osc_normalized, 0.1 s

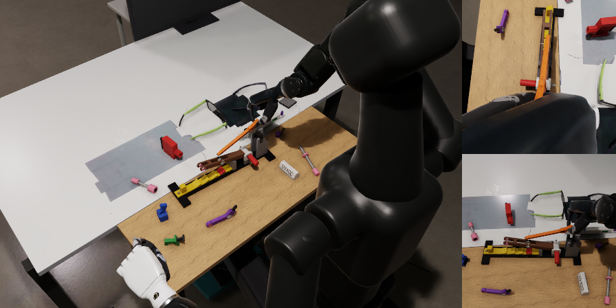R 460 -59 155, -6 50 -86, 100 8 -3, 9, tips -30 92 168, -32 128 174, -33 99 117, -52 101 114, -69 103 109. L 277 396 163, 78 -40 -49, 63 45 64, 15, tips -7 92 172, -7 131 183, 6 98 122, 25 101 123, 44 103 122. Camera -267 552 1054, 55 -39 -74, -58 -81 0

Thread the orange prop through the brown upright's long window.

[0.000, 0.000, 0.000, 0.003, -0.003, 0.000, 1.00, 0.000, 0.000, 0.000, 0.000, 0.000, 0.000, 0.000, 0.000, 0.000, 0.000, 0.000, 0.000, 0.000, 0.000, 0.000, 0.000, 0.000, 0.000, 0.000, 0.000, 0.000, 1.00, 0.000, 0.000, 0.000, 0.000, 0.000, 0.000, 0.000, 0.000, 0.000, 0.000, 0.000, 0.000, 0.000, 0.000, 0.000]
